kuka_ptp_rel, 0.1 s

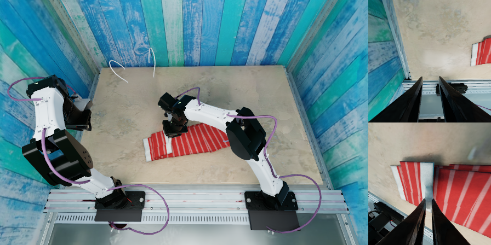R joints 51 130 107 -54 -16 38, 273 107 57, -8 33 -94, 24 -91 -34, 9. L joints 28 93 86 -84 0 29, 249 438 181, -1 -1 -100, -1 -100 1, 30. Camera -108 22 852, 49 2 -87, 1 -100 -2

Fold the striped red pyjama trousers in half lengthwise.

R: PTP_REL {A1 0.25, A2 1.08, A3 2.10, A4 -2.44, A5 1.45, A6 -0.01}
R: GRIP(0.0)
L: GRIP(30.1)
